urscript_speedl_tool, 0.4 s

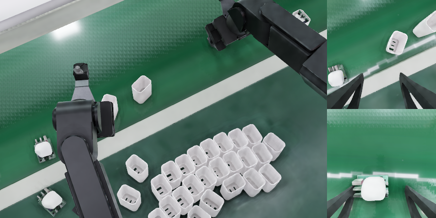R 153 905 674, -20 93 30, 85 1 53, 79. L -148 833 401, -2 92 39, 100 -1 8, 57. Camera 915, 0 89 46, 100 0 0

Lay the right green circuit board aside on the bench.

speedl(in_tool([0.000, 0.000, -0.001, 0.00, 0.00, 0.01]), a=5) # right
rq_move(158) # right
speedl(in_tool([-0.195, -0.117, -0.068, 0.60, 0.49, -0.96]), a=5) # left
rq_move(97) # left
